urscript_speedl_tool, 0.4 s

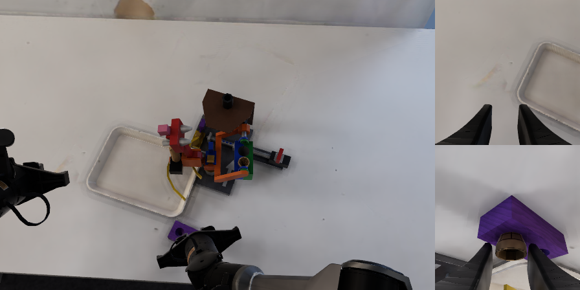R -60 831 181, -17 86 48, -94 0 -34, 28. L -331 626 249, -8 80 59, 99 3 11, 22. Camera 873, -2 90 43, 100 2 0

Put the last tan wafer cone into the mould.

speedl(in_tool([-0.002, -0.004, 0.001, 0.01, 0.00, -0.01]), a=5) # right
rq_move(205) # right
speedl(in_tool([0.000, 0.000, 0.000, 0.00, 0.00, 0.00]), a=5) # left
rq_move(196) # left
